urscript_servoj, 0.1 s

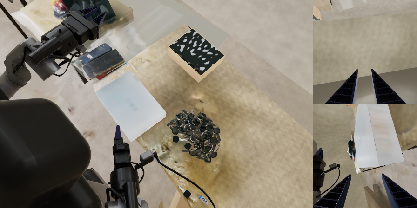R joints 13 -36 44 -134 -29 23 -19, 228 55 65, 55 76 -34, -23 -25 -94, 66. L joints 9 35 15 -142 6 52 -118, 446 384 245, 95 20 -24, -18 98 10, 29. Camera 173 -202 958, 24 26 -94, 74 -67 0
servoj([0.2259, -0.6244, 0.7629, -2.3399, -0.5114, 0.4007, -0.3271]) # right
rq_move(93) # right
servoj([0.1543, 0.6083, 0.2641, -2.4716, 0.1076, 0.8993, -2.0678]) # left
rq_move(184) # left

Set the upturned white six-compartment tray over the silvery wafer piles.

servoj([0.2731, -0.6841, 0.6632, -2.5147, -0.5587, 0.5129, -0.2980]) # right
rq_move(92) # right
rq_move(182) # left
